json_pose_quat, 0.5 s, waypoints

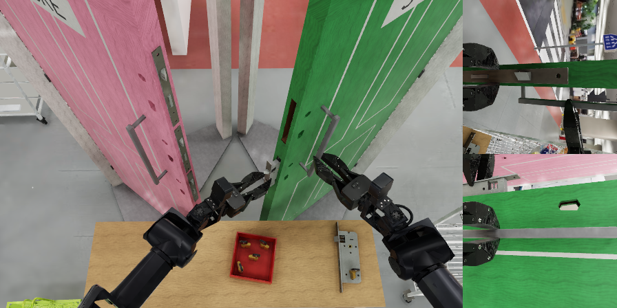R 587 -258 218, 81 56 -17, 57 -82 0, 14. L 571 -119 118, 55 -79 -27, -82 -57 0, 20. Camera 149 -3 1148, 44 -1 -90, -4 -100 0
{"right": {"position": [0.587, -0.258, 0.218], "rotation": [0.191, -0.729, -0.227, -0.617], "gripper": 0.014}, "left": {"position": [0.571, -0.119, 0.118], "rotation": [0.282, 0.706, -0.370, 0.535], "gripper": 0.020}}

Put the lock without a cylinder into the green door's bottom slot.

{"right": {"position": [0.587, -0.257, 0.218], "gripper": 0.000}, "left": {"position": [0.580, -0.131, 0.116], "rotation": [0.275, 0.714, -0.370, 0.527], "gripper": 0.000}}
